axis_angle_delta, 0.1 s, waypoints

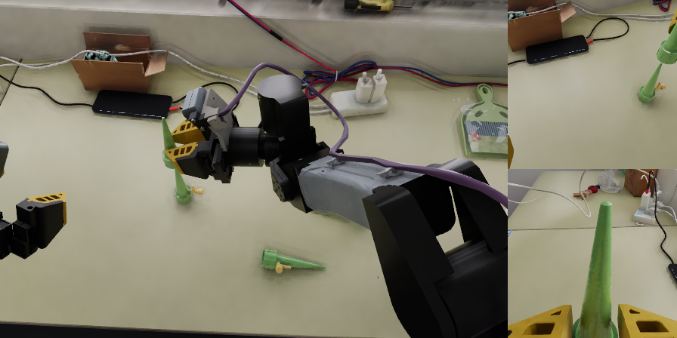R 370 154 164, 6 98 -17, 100 -6 2, 22. L 259 316 215, 83 -31 -47, -35 -94 1, 93. Camera 1 7 699, 53 4 -84, 8 -100 0

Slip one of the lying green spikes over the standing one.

right position: 0.4 -0.1 -0.6; rotation: -0.72 0.35 -0.60 1.0; gripper: 0.2
left position: 0.0 0.0 0.0; rotation: 0.78 -0.61 -0.16 0.1
